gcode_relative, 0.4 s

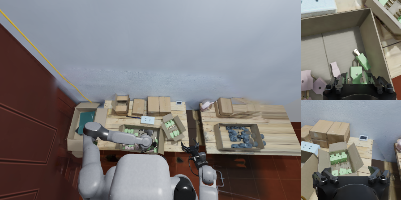R 292 -336 198, 78 21 -60, 26 -97 -1, 88. L 283 -83 34, 11 -22 -97, -30 -94 18, 42. Camera 79 -49 1316, 44 0 -90, 3 -100 1

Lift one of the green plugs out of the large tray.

T2 G91 G1 X1.1 Y-2.4 Z-9.4 A0.0 B0.0 C0.0 S40.1
